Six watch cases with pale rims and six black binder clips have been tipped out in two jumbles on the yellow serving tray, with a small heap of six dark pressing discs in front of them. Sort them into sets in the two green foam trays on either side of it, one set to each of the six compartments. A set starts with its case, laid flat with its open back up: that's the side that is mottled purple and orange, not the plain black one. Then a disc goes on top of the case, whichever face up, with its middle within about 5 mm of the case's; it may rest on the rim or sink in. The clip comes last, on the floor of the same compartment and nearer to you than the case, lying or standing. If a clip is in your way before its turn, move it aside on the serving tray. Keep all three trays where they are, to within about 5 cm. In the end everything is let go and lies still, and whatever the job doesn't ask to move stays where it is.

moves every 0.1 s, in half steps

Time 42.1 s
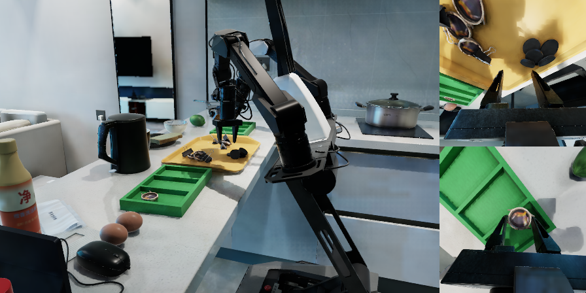C516 R514586664460588476451501587045 L508585539500600490590504543052

R509504526498498504490 L519502525
R507504524 L517502521
R507504518500498502490 L515500517
R507502518 L513500515
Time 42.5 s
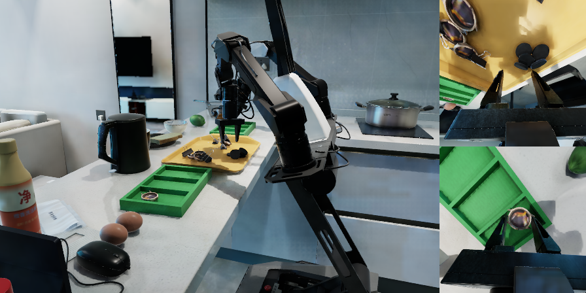C516 R515586668459588475450501586045 L510585543501599489590504543052

R507502516500498502490 L513500515
R507502518500498504490 L513502515498502498500
R507504516 L513502515
R505504510 L510502509
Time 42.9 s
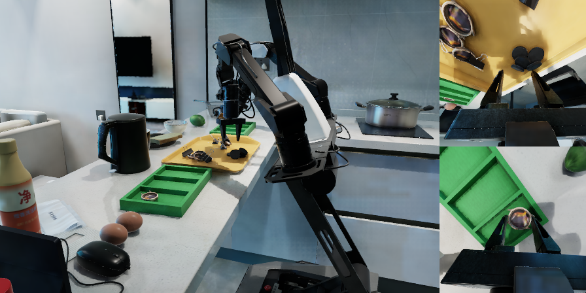C516 R515586670457587475449499586045 L511585546501599489590504542052

R504504506 L508500502
R504502504 L506500500
R504502502 L506500500
R504502502 L506500500
R504502502 L506500500
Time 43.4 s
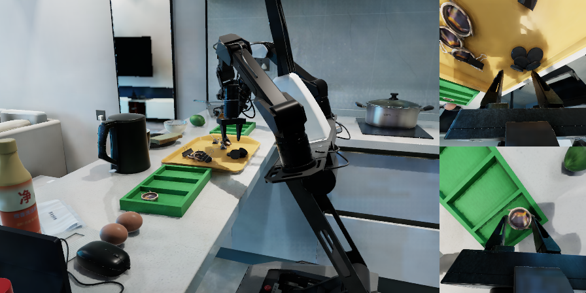C516 R515586671457587475449499586045 L511585546501599489591504542052

R504502502 L504500500
hold
hold
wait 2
R500500500498498500490 L498500502504496496500
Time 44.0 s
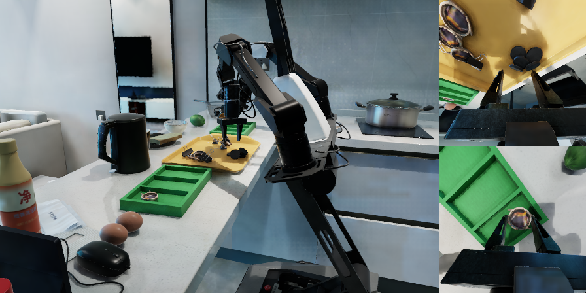C516 R516587671457587474448500586045 L512585546502599489591503542052

R500502500496494502490 L494500502508494492500
R500504502494494502490 L490502499513492491500
R502504500494494502490 L486500497513490489500
R502504500494492502490 L486500497517488485500
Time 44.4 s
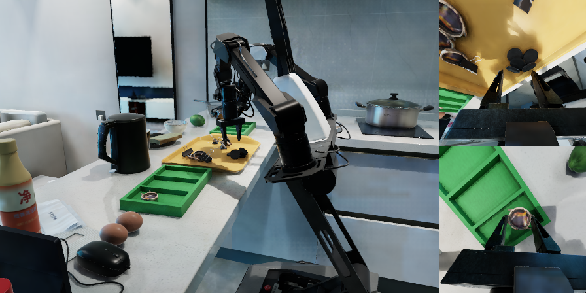C516 R516587670458585469444503583045 L512586547511599497588492547052

R500506500494492502490 L486502499521486481500
R500510502494494502490 L482504497521484479500
R500514500494494502490 L482504497519484479500
R502516500496494500490 L484508497519484479500
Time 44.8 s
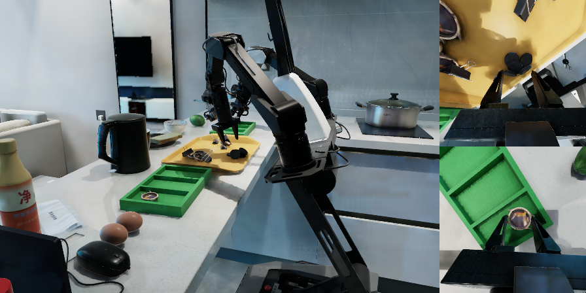C516 R516589670458583464440505580045 L511587548526596514580471553052

R502518500496494500490 L486510499519486479500
R500518500 L490520497513488485500
R498518500 L496528498507492490500
R498514498 L506530502502496496500
